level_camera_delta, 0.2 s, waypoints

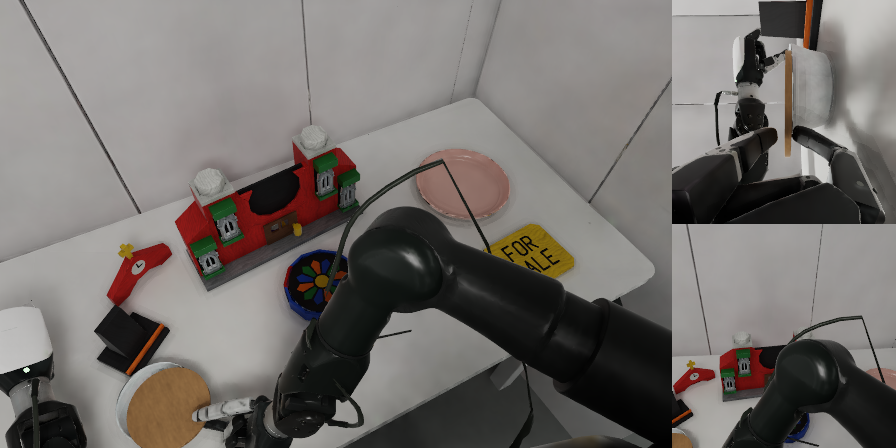R -207 733 187, -99 2 10, 2 100 -1, 13, tips -6 133 174, -5 167 175, -9 118 108, -35 125 113, -59 129 105. L -501 729 315, -50 81 32, -23 -48 85, 43, tips 9 117 182, 9 182 180, 12 122 112, 39 125 116, 64 129 106. Camera 789, 0 80 60, 100 0 0

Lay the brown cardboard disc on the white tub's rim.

R520500494500501500487t501506498i501493497 L499499500501500500506t500501500i500499500
